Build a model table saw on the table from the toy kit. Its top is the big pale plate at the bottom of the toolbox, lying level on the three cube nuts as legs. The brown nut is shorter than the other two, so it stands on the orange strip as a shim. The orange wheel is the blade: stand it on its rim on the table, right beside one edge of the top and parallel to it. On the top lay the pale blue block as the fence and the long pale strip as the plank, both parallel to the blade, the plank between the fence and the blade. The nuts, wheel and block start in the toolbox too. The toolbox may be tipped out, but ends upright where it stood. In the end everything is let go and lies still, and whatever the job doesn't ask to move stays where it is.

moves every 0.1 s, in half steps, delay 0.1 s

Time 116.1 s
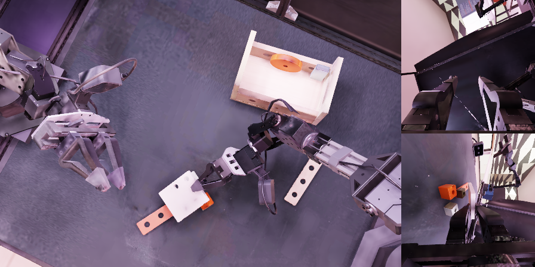C579 R497786273424539448468408478009 L470695266567482428541590515033

R502524499
R502516499
R502512499
R502512499
R502514499500500500514
R504514500500500500509
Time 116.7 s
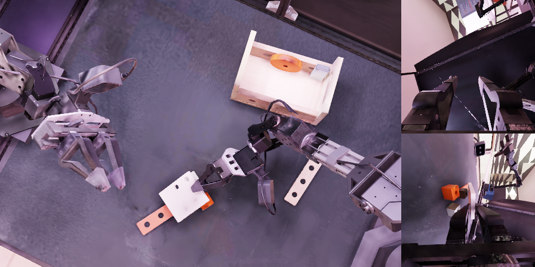C579 R497788273424539448468408478010 L470695266567482428541590515033

R504514500499500498513
R504514500499500498507
R503514501498500501513
R503514501500500500509
R498510505500500500512
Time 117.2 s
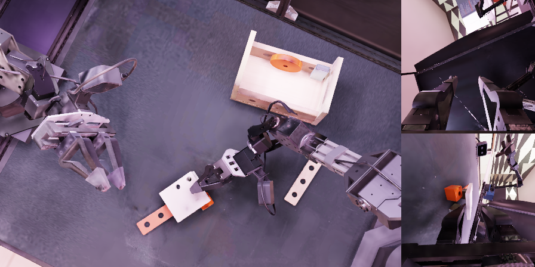C579 R497790273424539447468408478030 L470695266567482428541590515033

R493504510503500501509
R493506508503500501513
R493506508503500503509
R494508505502500504512
R494508505501500502508
